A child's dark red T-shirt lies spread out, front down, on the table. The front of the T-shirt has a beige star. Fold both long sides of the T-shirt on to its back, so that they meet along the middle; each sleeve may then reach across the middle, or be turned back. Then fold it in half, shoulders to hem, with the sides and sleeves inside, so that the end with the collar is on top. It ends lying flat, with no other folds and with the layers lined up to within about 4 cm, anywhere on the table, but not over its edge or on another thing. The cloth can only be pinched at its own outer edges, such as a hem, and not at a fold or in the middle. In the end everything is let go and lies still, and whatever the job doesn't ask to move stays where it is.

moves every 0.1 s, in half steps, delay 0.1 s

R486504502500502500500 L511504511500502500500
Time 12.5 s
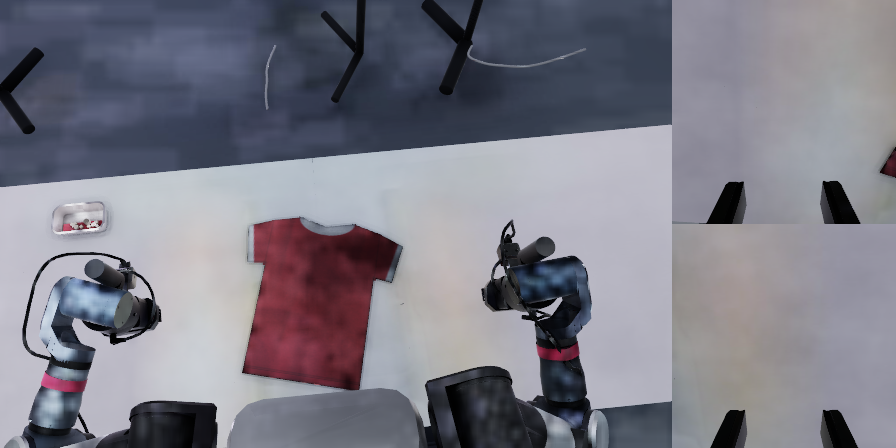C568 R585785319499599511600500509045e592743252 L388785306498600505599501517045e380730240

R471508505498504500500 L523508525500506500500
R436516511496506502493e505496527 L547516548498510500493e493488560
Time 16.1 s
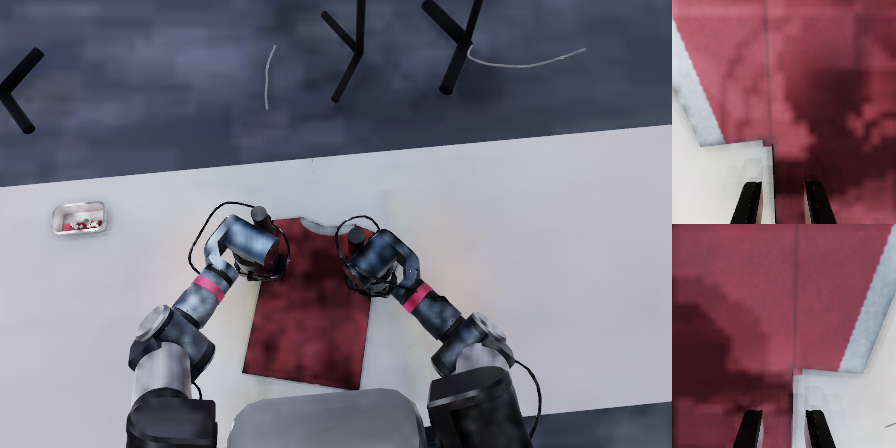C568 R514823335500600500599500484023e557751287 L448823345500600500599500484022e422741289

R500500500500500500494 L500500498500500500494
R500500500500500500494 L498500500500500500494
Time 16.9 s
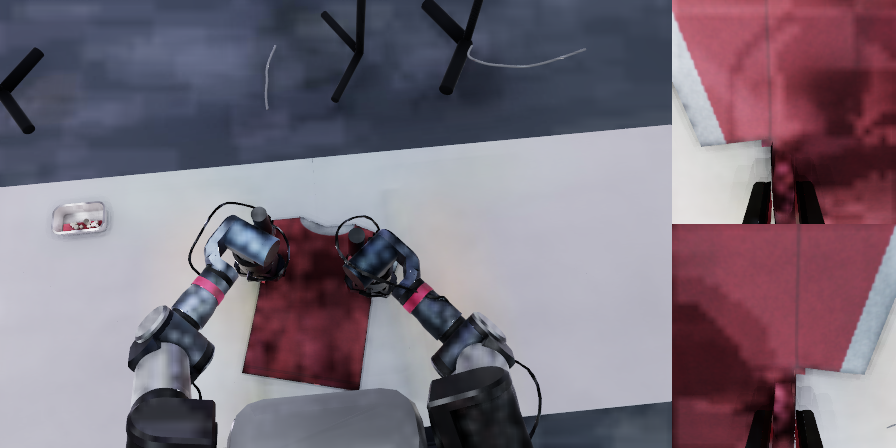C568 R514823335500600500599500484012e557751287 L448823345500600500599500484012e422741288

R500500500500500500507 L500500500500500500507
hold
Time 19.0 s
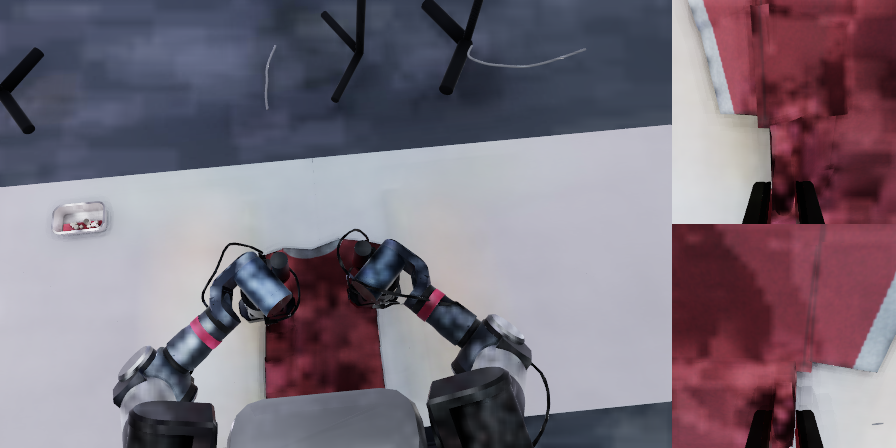C568 R516822328495600499598505517012e566750285 L457807317494600499598506518012e415749274

R500500500497502522500 L567452514499504524500
R502500500497500522500 L559490511497504524500
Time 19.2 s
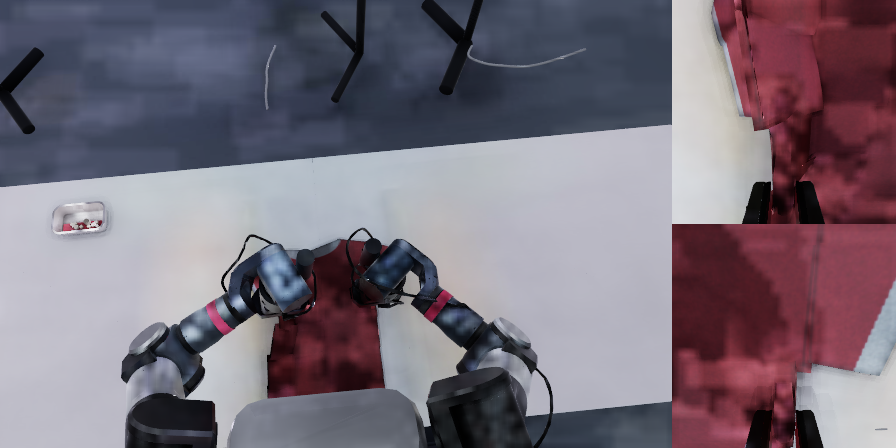C568 R515822328487599498598513517012e568750284 L464801318486599498597514518012e420745283

R504500500498500520500 L547520511499502526500e580468554
R504500500498502516500 L536544504498500520500e569480532
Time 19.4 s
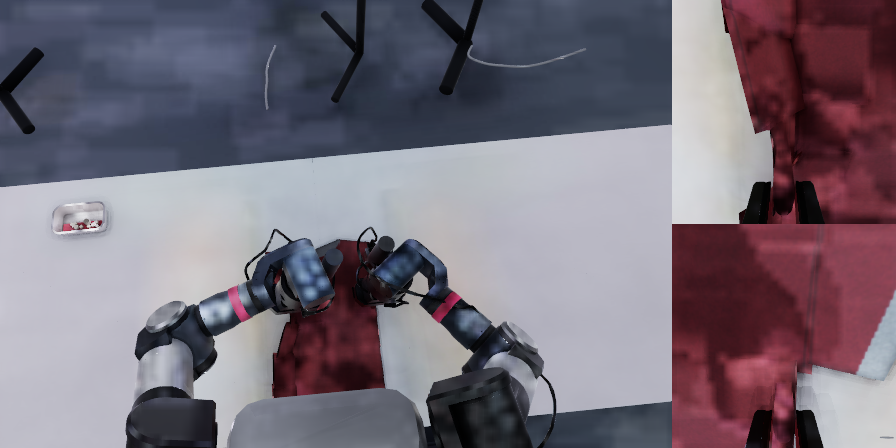C568 R515822328481598498597519517012e570750282 L469801319480598498597520517012e425741290

R504502500499502512500 L526550505498502514500
R502502500499500506500 L524542503499502508514
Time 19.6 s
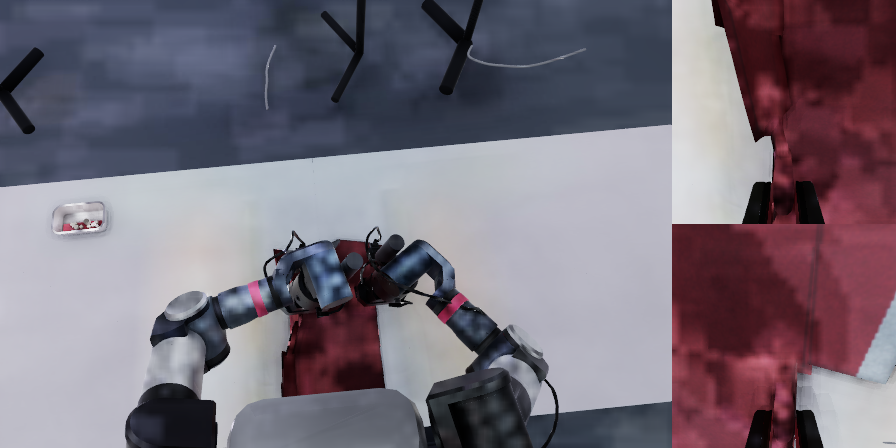C568 R516822328474597497595526516012e572750281 L473807319472596497594529517012e434739293

L532528504502502502510
L530506505500500496505e520478518
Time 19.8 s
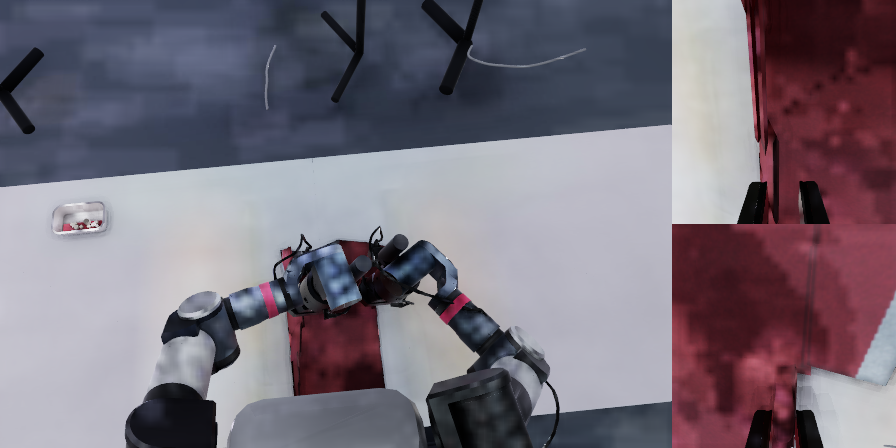C568 R516822328473596497595527516012e573749280 L476811319470595497594531516020e438739293

L528490503501500494500e507470527
R498486500 L503478508502498496500
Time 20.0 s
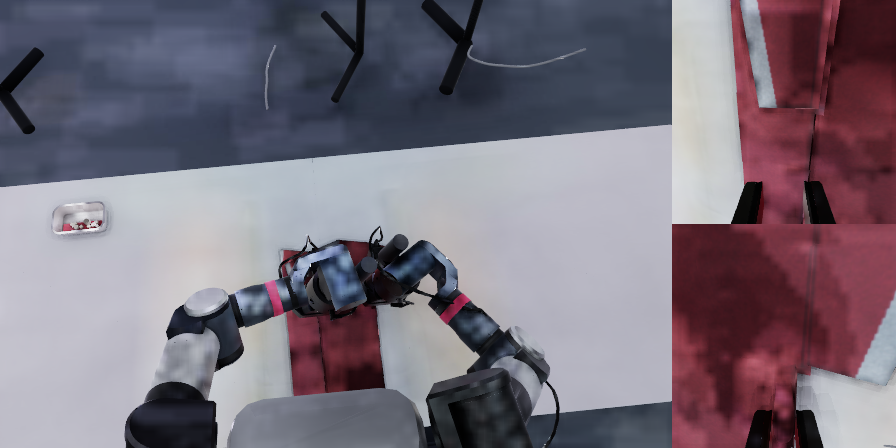C568 R516822328473596497595527516012e573749280 L479811319471596496594529516022e440737294

R494470499 L486478502503496494500
R482448498500500496500 L455470507503490492500
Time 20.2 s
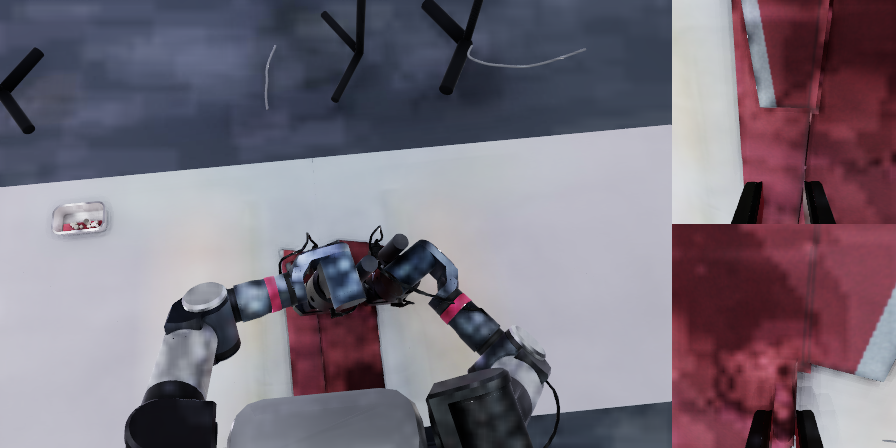C568 R516821328473596497595527516012e573749281 L479809320473596497595527517022e438735296

R474432499503500492500 L435464507501486488500e408470512
R452426498504498480500 L409466520504480486500e383460505
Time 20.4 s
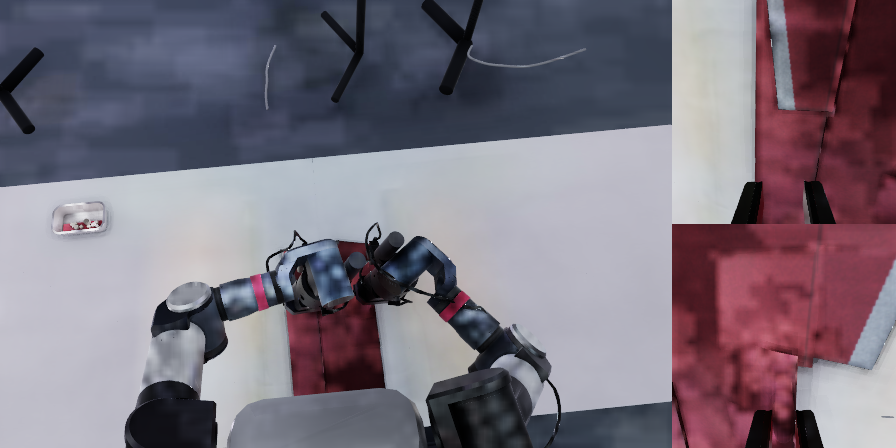C568 R514815328475597497596525515012e572749282 L474805320477597496595523522022e430734297

R438426495503498470500 L392468530506478485500
R418436495506496464500 L392476530504474482500
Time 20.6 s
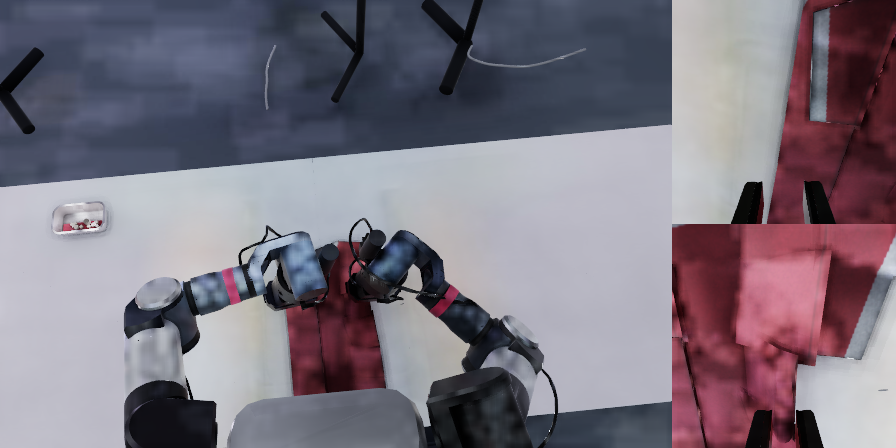C568 R510807327485599497598515514012e567748287 L464802323483598496594518529022e418730297

R416452492507496457500 L398484530504472480500
R425488491505496456500e374462562 L412488534504472480500
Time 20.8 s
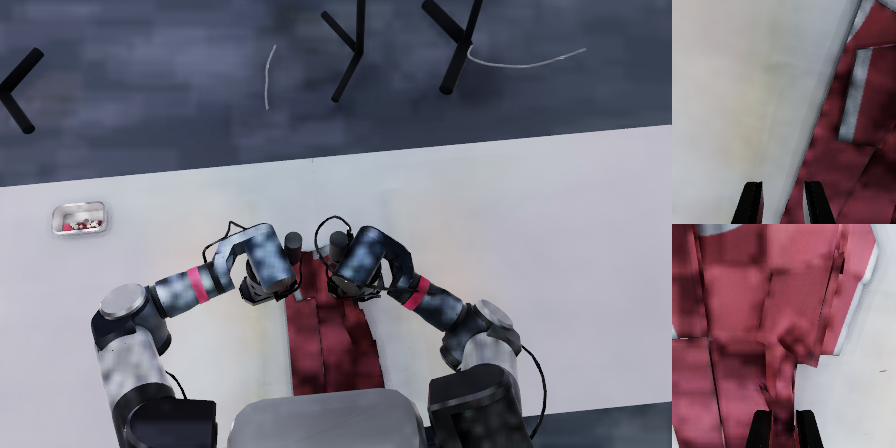C568 R502802327500600499599500515012e556746294 L453800326490599496592511539022e406727293

R436520495505496456500e378456546 L420492533504472480500
R460542497506496464500 L434494535504474480500
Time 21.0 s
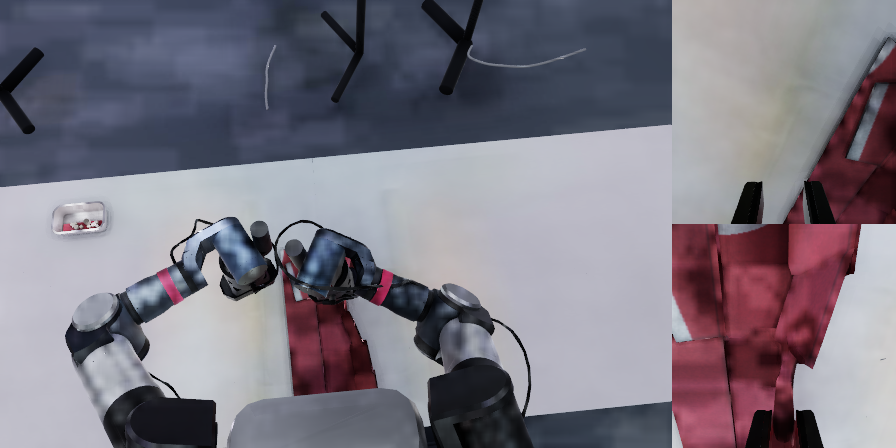C568 R495801326511599500598489515012e546744298 L446799329496600497589505546022e399725290

R468548496505498474500 L442498536502474484500
R474542497502500486514 L460498534504478486500
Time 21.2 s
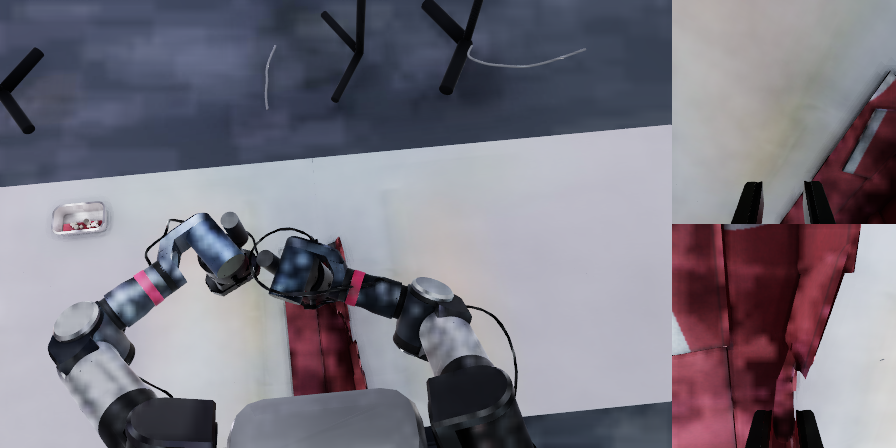C568 R490807325527596503595473516012e533740300 L437798333505600499583496556022e393723286

R466526496500498496511e457476507 L470500533503482488500
R470506497499498506505e488478519 L481500524501488490500
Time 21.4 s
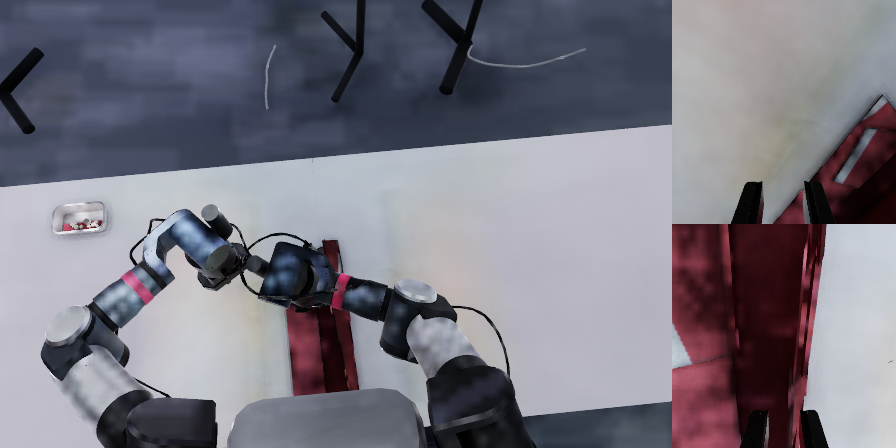C568 R488810325531595503594469515017e527740299 L434798336509600500579493561022e391722285

R472488501501498512500 L490500519501490494500
R485484506501508512500 L496500518500492496500
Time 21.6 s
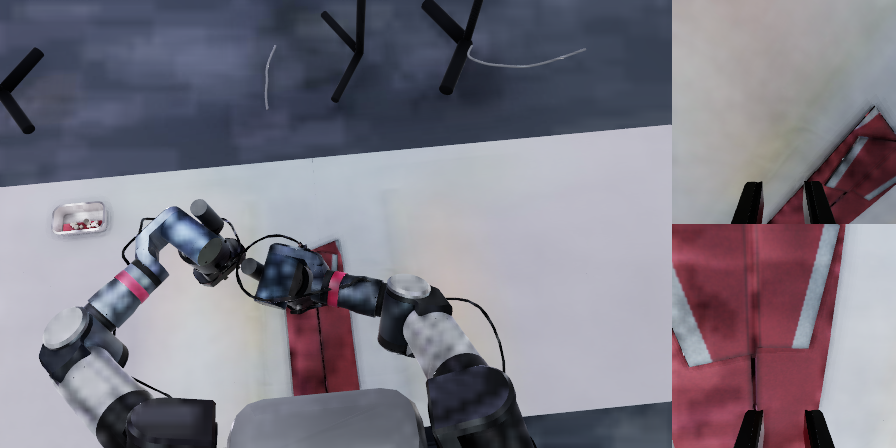C568 R485811324529596503594471516023e525737301 L432798339513599501576489564022e391722284

R495484509499516510500 L500500520500492496500
R509484523498532514500e537484528 L504502535500488496500
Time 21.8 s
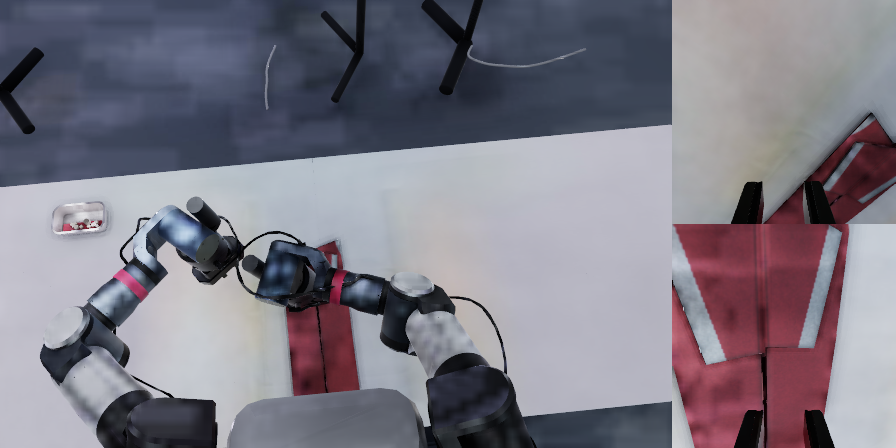C568 R483809325524597503596476514023e527737302 L432798340514599501574489567022e391722284

R514480534500546520500e552482534 L507504545499482494500
R528482558501556524500 L522510555497476490500
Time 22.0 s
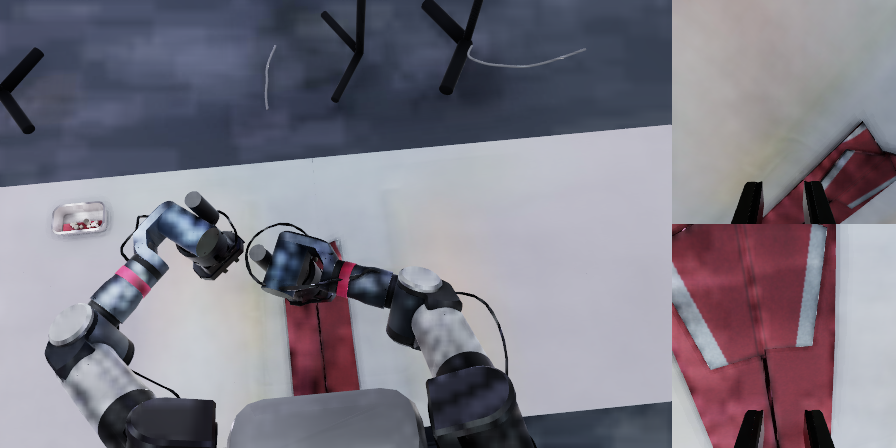C568 R484807327517598498598483498023e532735305 L432799345516599502569488571022e394723287

R529490562499564530500 L534516558497472490500
R538502571497570530500 L552524552499470490500
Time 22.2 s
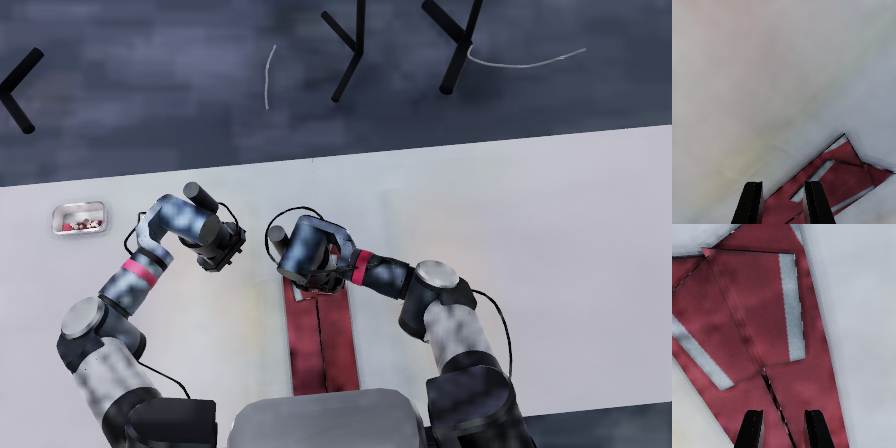C568 R486806334507600496597492476023e538735307 L434800350519598503561486578022e399724290

R536506575498572532500 L565532546499468488500
R533516578498572532500 L573538533497468488500
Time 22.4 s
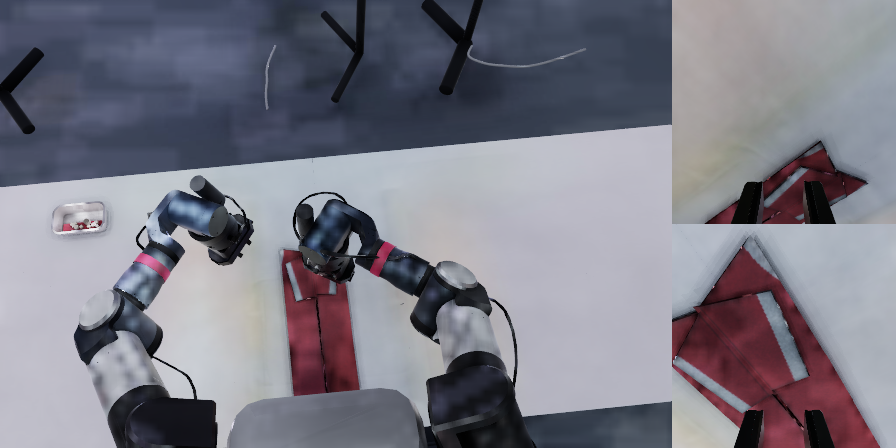C568 R489806339497600494591500458023e543735307 L438802354522598504554484583022e403726292

R529522578496570532500 L574538525497468490500
R516526568497564528500 L570534518497470490500
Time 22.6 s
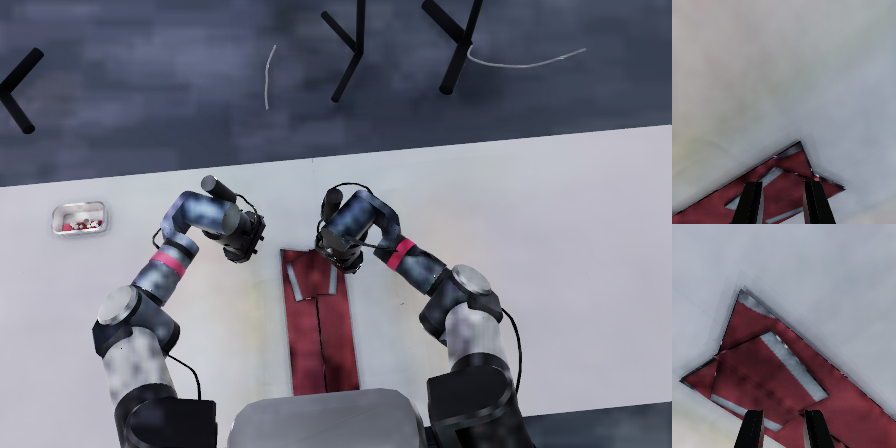C568 R492807348483599497576511435023e549737306 L446806358526596506542483589022e410728295

R507528561497556524500 L565530512497472490500
R493526545498540518500 L551524508499476492500
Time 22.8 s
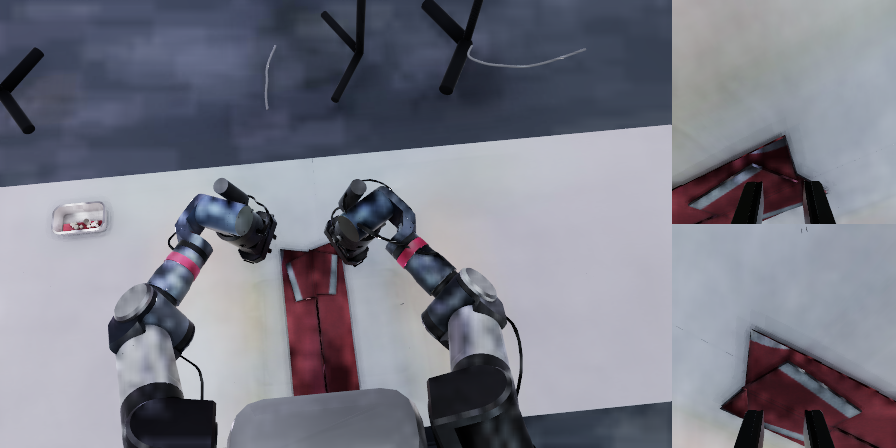C568 R494809356473596502556517419023e551738305 L453810360528595508531483594022e416730296

R486522535499530512500 L541520507499480492500
R481512522499516508500 L528516503499486494500
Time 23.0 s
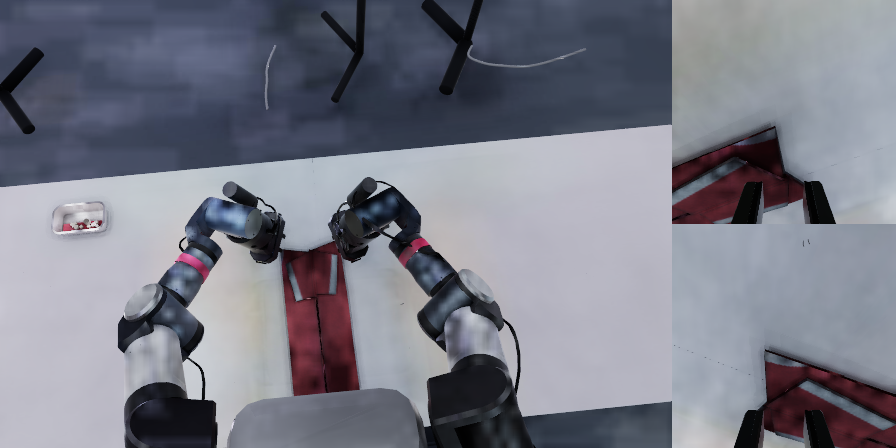C568 R494813362466594506538520410023e549738305 L460813361531594511519482596022e420732296

R486508515 L518512500498490498500
R491504507 L508506499
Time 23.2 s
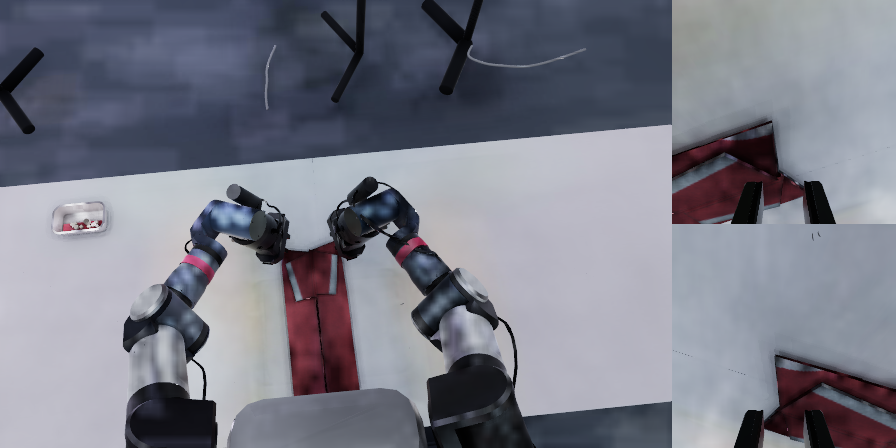C568 R492815364464593508534520408023e546738305 L463814362532594512514482597022e422733296

R494498501
hold
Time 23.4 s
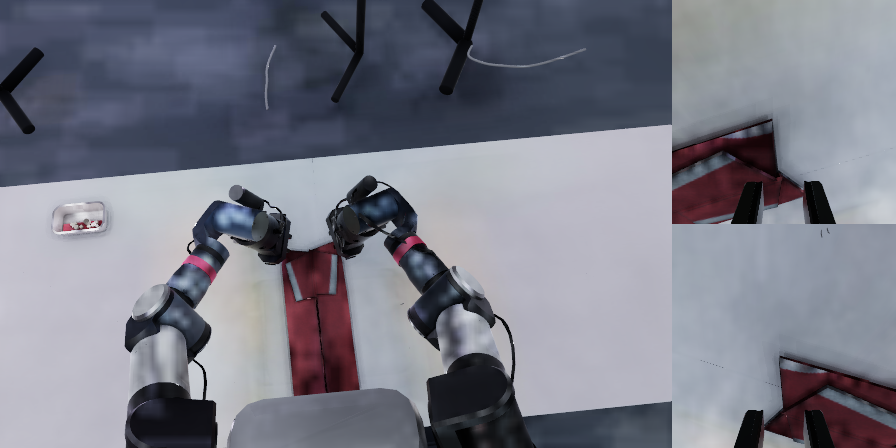C568 R492815365464593508534521408023e545737306 L463815362532594512513483598022e422733296

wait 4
R498516502502496500500 L495516493
R496532502504494500500 L489532487496500500500
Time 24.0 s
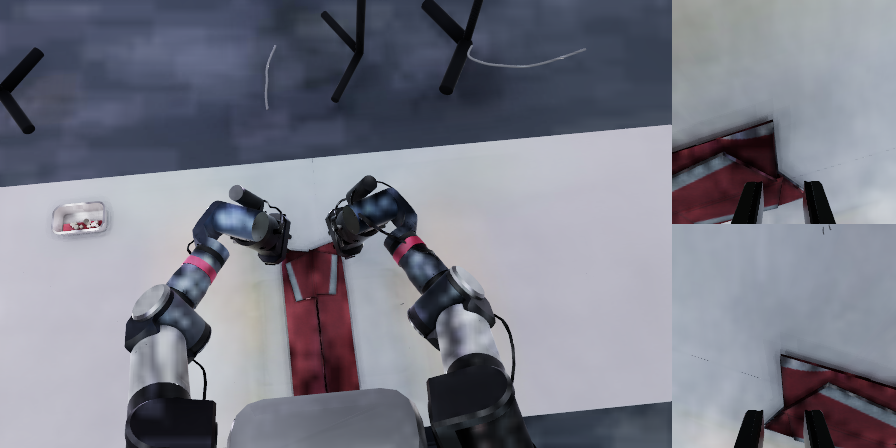C568 R491815365464593508534521408023e544737306 L463815361532594513513482598022e422733296

R496534500504496502500 L489536487492498501500
R496530500504496502500 L494530495494496499500
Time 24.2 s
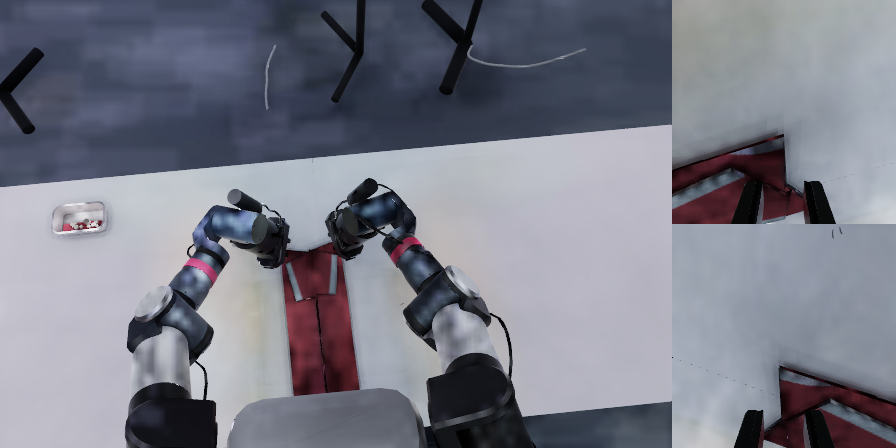C568 R491819365463593509536523410023e542737306 L462819360532594511513484598022e424734296

R500516500 L500512502
hold
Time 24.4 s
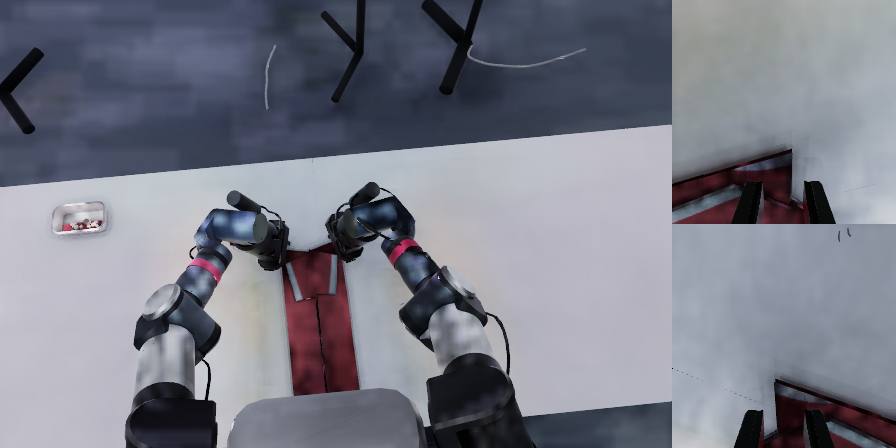C568 R491821365463592509537524410023e541737306 L462821359532594510513486598022e426734296

R498500502500500500495 L502498502500500500495
R500500502500500500495 L502498502500500500495
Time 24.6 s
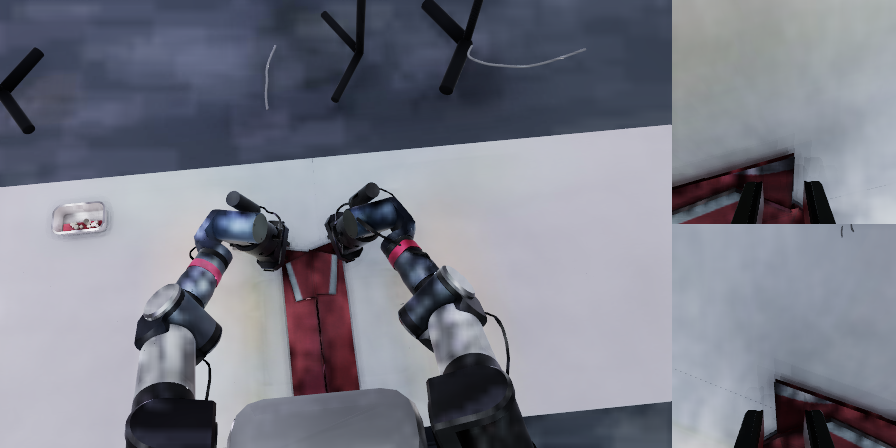C568 R491822365463592509537524410022e540737306 L462822359532594509512486598021e427734297

R498498502502500500494 L500498502500500500494
R500500500502500500494 L500500500500500500494
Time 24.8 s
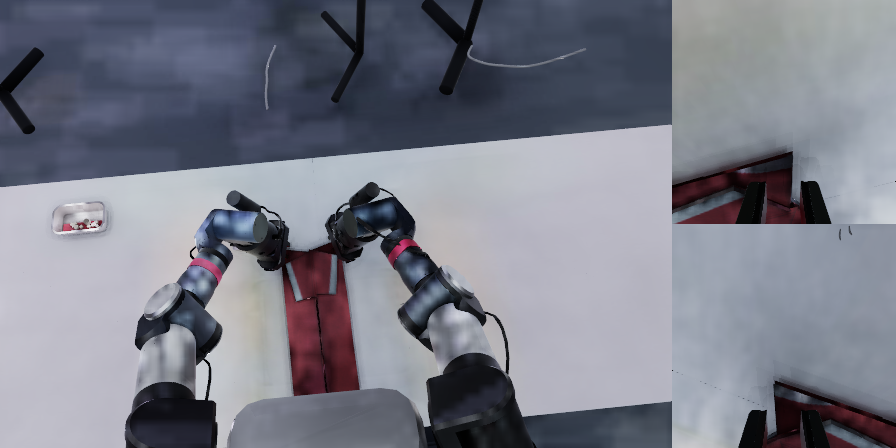C568 R491822365463592509537524410017e540736306 L462822359532594509512486598017e427734297

R504504498500500500494 L500500500500500500494
R502502500500500500495 L500500500500500500495
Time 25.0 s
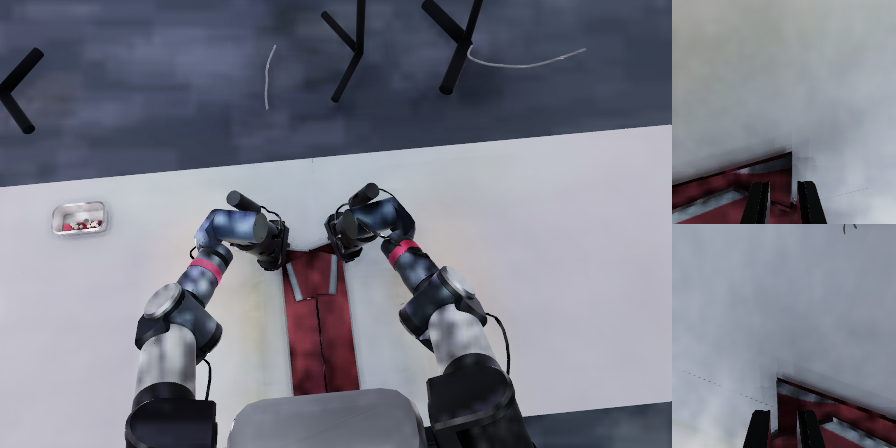C568 R491822365462592509537524410013e541737305 L462822359532594509512486598013e427734297

R500498502500500500495 L500500500500500500495
R498498502500500500495 L500500500500500500495
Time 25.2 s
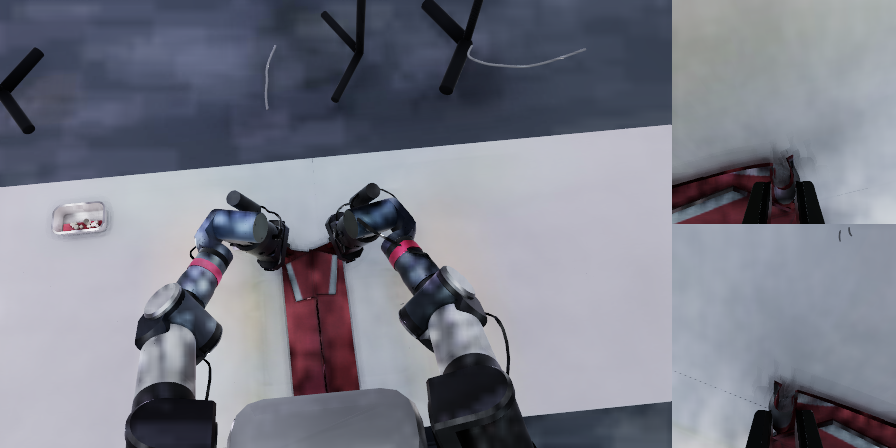C568 R491822365463592509537524410011e541737305 L462822359532594509512486598012e427734297

R498500500500500500495 L500500500500500500495
R498500498500500500495 L500500500500500500507
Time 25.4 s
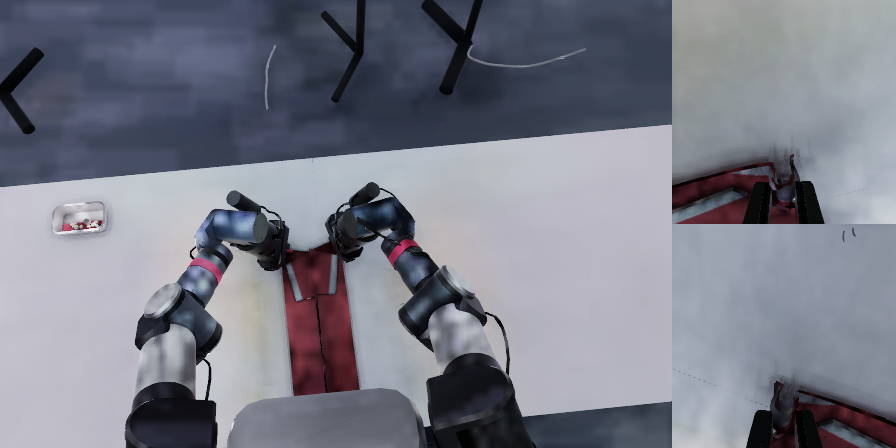C568 R491822365463592510537524410011e541737306 L462822359532594509512486598012e427734297

R500500498500500500507
hold
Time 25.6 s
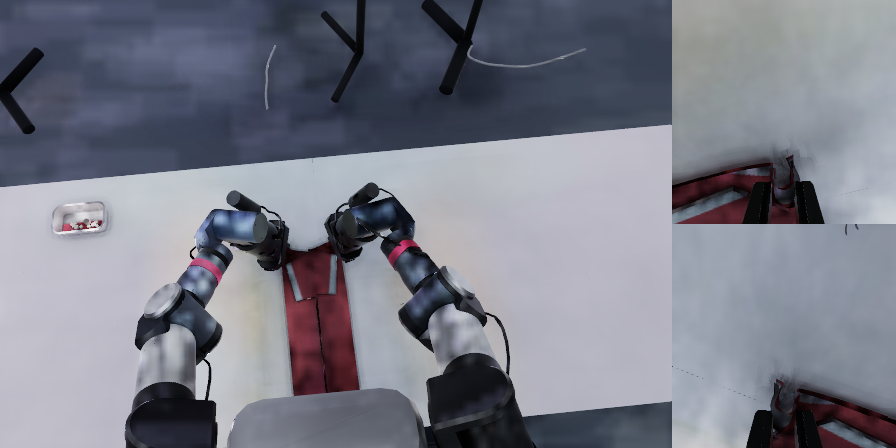C568 R490821365462592510537525410011e541737305 L462822359532594509512486598012e427734297

hold
hold
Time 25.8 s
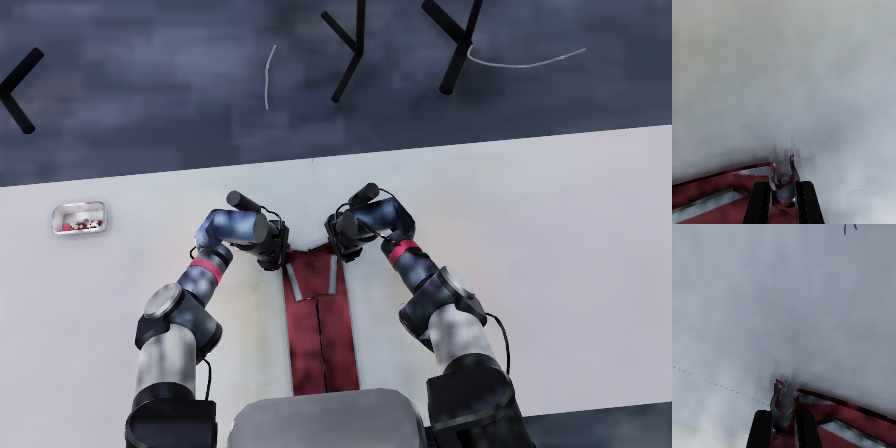C568 R491822365462592510537524410011e541737305 L462822359532594509512486598012e427734297

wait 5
R500486498 L500486496
R501470494 L501470494
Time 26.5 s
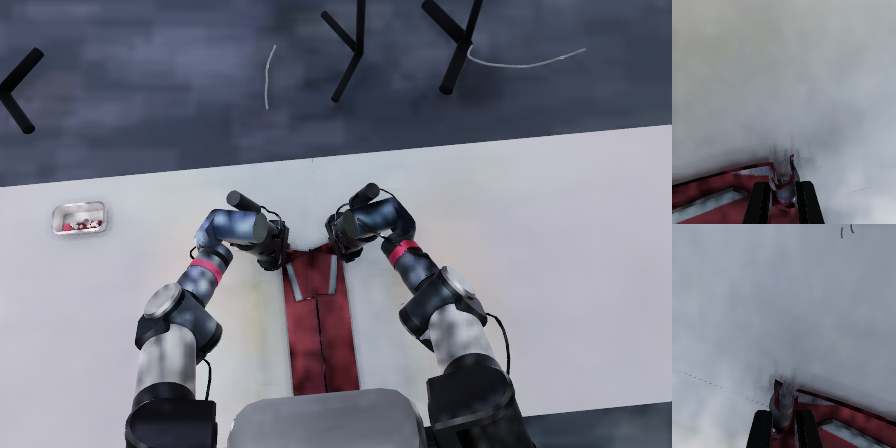C568 R491821365463592509537524410011e542737305 L462821359532594509512486598012e426734296

R502442484 L500442484
R503420474 L501420474
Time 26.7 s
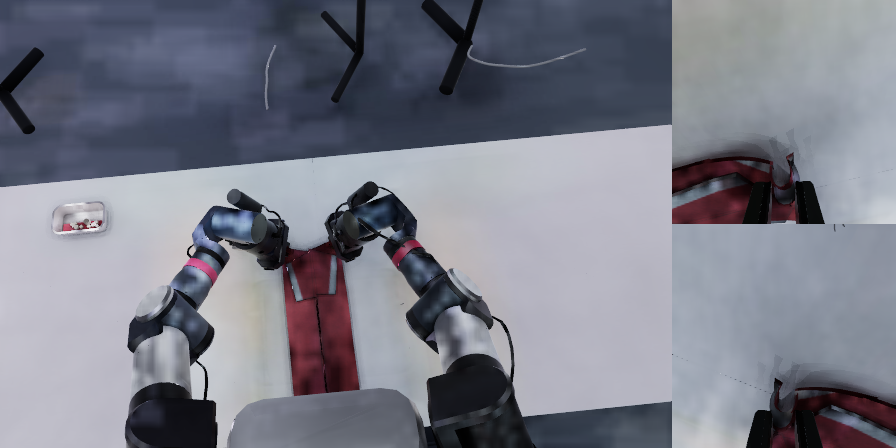C568 R491817364463592509537524410011e546738304 L462817358532594509511487598012e422734295

R505404460 L505404458
R508396447500502500500 L506396444502500500500
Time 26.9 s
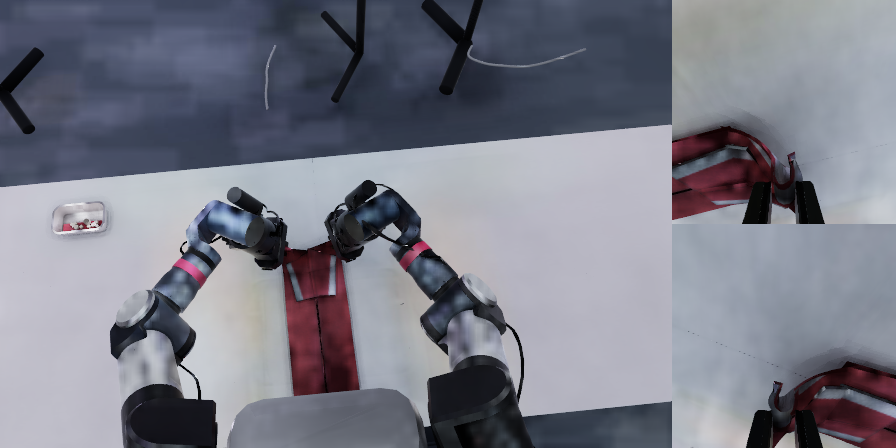C568 R491807360463592509537524410011e553740302 L462807355532594509511487599012e413733293

R512400433498504500500 L510400433500496500500
R513404425498506500500 L511406423500494500500
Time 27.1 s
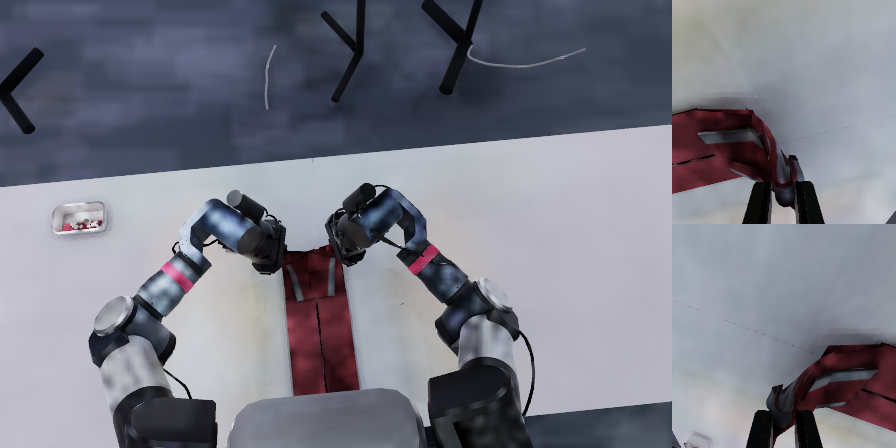C568 R492799355463593509536523410011e558741301 L463799351532594509510487599012e407731291

R514416413496510500500 L512416411500492500500e456500463
R513424407496514500500 L513424405500490500500e464504464
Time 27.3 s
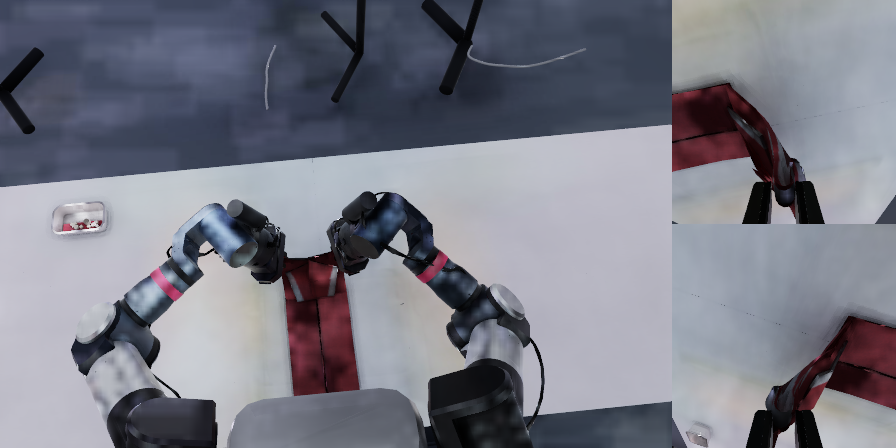C568 R494787345464593509533521408011e564741298 L464787340531594510506488599012e400730287

R514438397494516497500 L516438397498486500500
R514448393494518499500 L516448393498484500500
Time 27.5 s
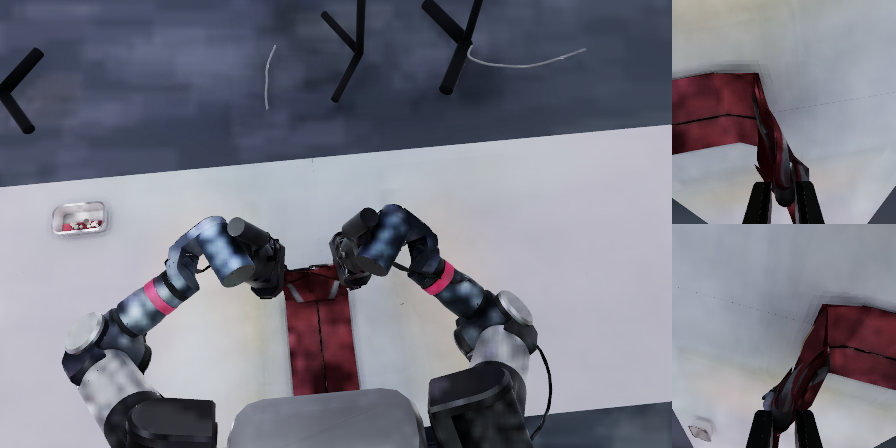C568 R495780334466594508527518405011e567743295 L466779330531595511500489599012e396730283

R517472385492520499500 L517474385498484500500
R518490381492520499500e532510463 L518492381498482500500
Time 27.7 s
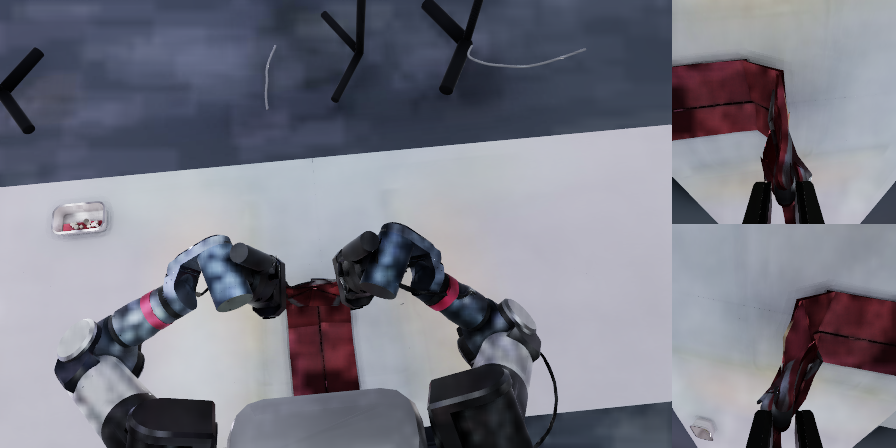C568 R497775322467594509520516403011e569745291 L467775318530595512493490599012e394731280

R514522379482518500500e537508460 L516522377482484498500
R515544385476516497500 L518542381470486495500
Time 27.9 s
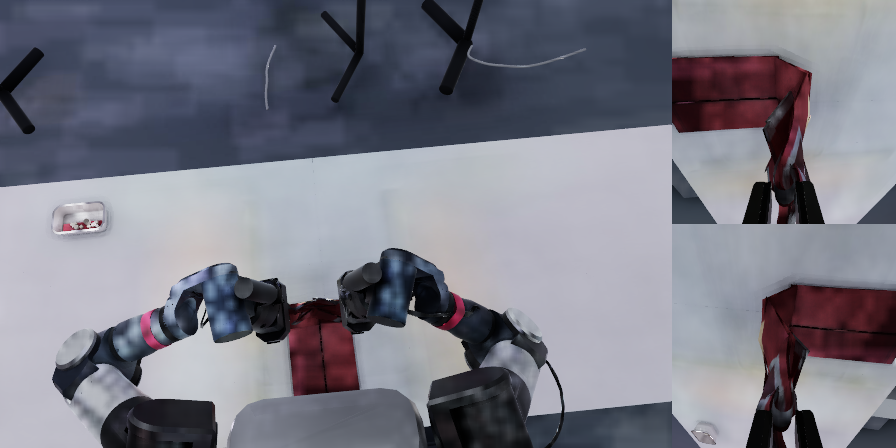C568 R499775310468594507512511401011e572746287 L469775306529595511486493599012e393733276

R512564393476514497500 L514564393474486495500
R509576400480510500500 L513578403484490496500e492530429
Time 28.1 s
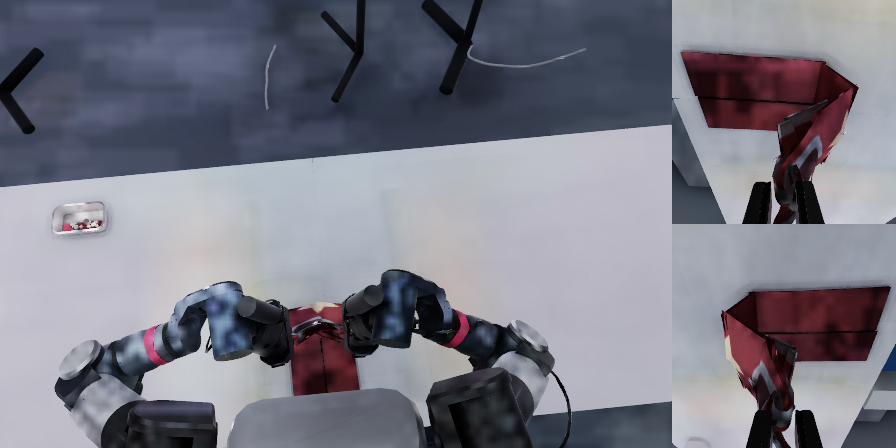C568 R501781298469595501505503400011e575748280 L471781294531595503480503598012e393737270

R510580415492506501500e546498435 L512580413492494499500e494526429
R510576427502504500500e545492439 L509578423496496500500
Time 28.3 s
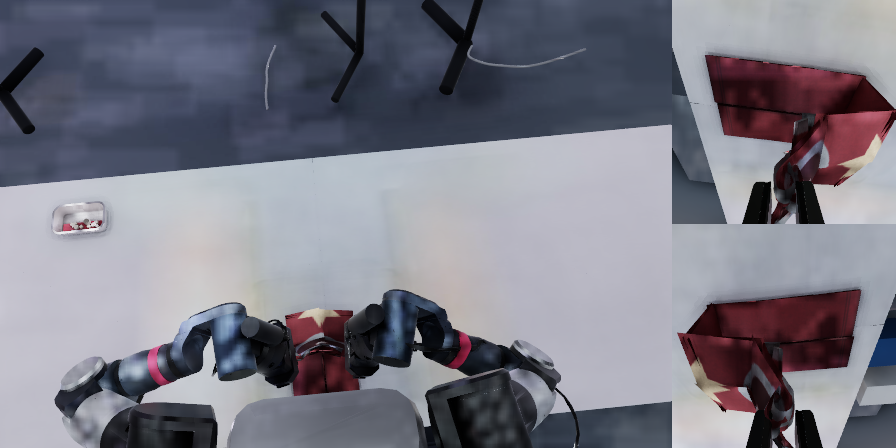C568 R501787291469595497503498400011e577750273 L472787287532595501477507597012e393740264

R511562439512502499500 L509562437500498500500
R506550448518500500500 L504552446506500503500
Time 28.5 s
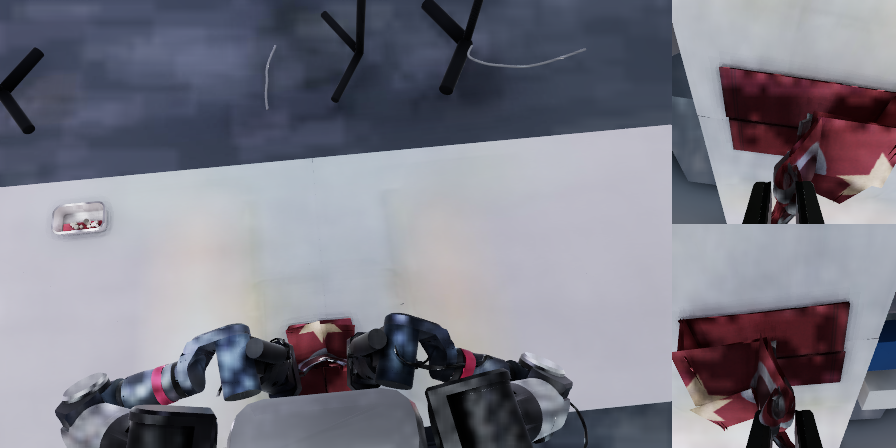C568 R503796282469595501500501400011e583749265 L473796278532595501476507597012e392742256

R503534460510500501500 L506534462508500501500
R501522470 L503522470506500501500
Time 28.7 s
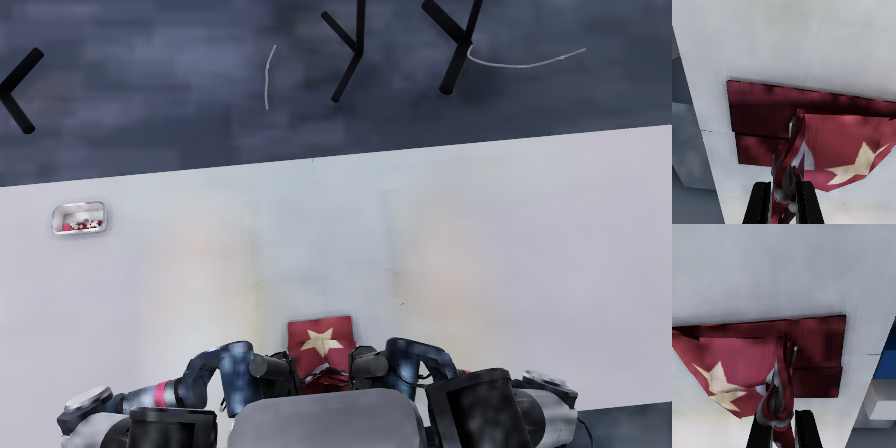C568 R503801278469595507500507400011e585749259 L473801274531595504475504597012e392743251

R503518476492500499514 L505518474496500500514
R503520472484500498514 L506518468484500498513
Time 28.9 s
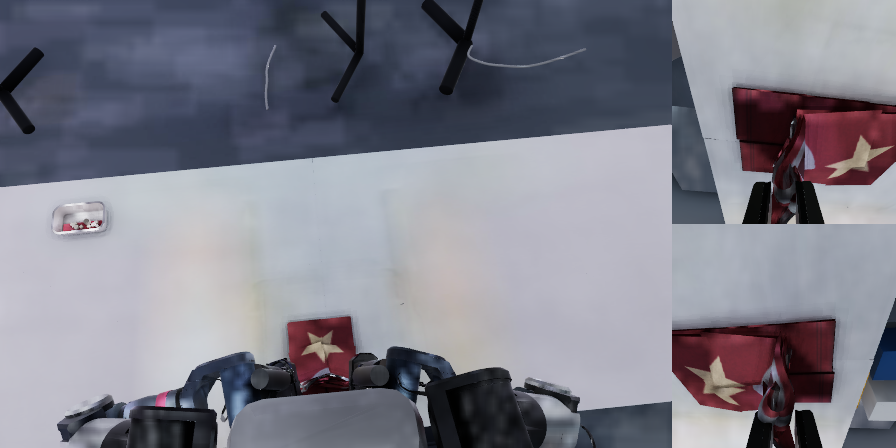C568 R503803276469595507500507400011e586748257 L473803272530595506475502597012e393744248

R503518472482500498508 L505518470482500498507
R503514474482500498500 L503516472482500498500e508508487
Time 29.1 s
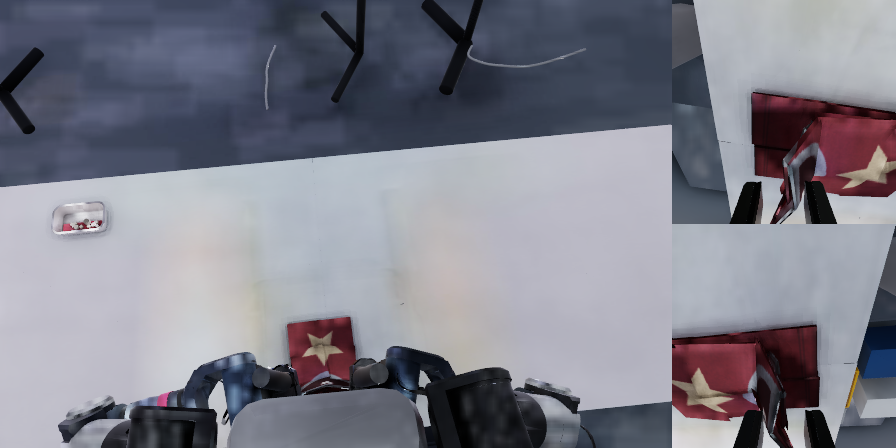C568 R504805271470595499500499400024e586748257 L474805268531595498476510597024e393744247

R517508494488498499500 L485508486490502499500e491494487
R530502516e522484499 L468500502
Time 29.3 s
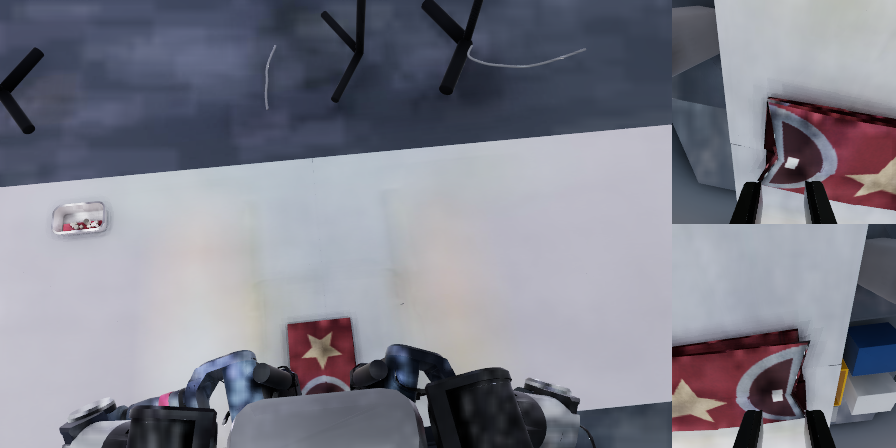C568 R505806268471595493501493400024e586748257 L474807265532595493477515596024e393744247

R557496549500496500500e545466513 L436496529502504500500
R573492567496496502500 L416492549502508498500
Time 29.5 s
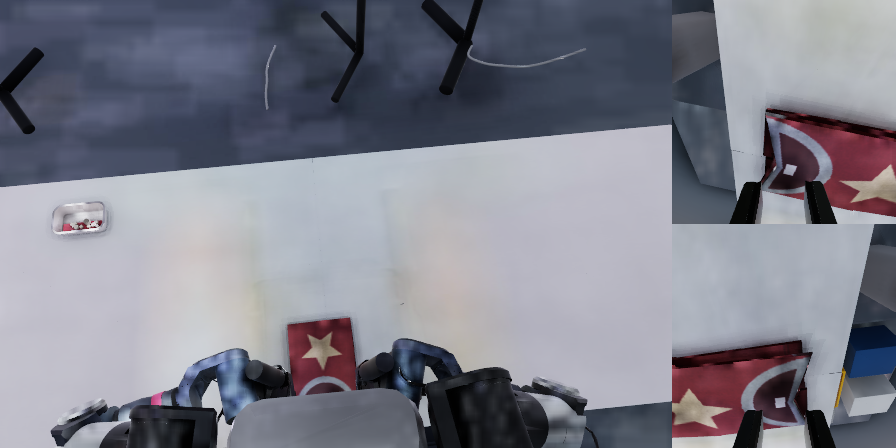C568 R509806271471595491503491400024e589745258 L470806266532594492478516596024e389741247

R585490598498496500500 L400490577504510500500
R586488613498494500500 L397488591504510500500
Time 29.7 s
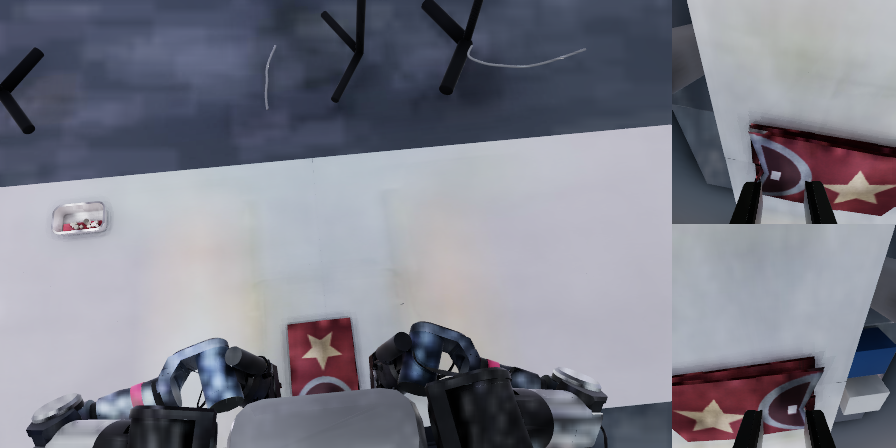C568 R517805278470595488505489401024e596740262 L460805271533594491482516597024e383733249

R574488607498494500500 L409488588504508500500e467444522
R560490593498494500500e514470536 L425490578502506502500e482464516
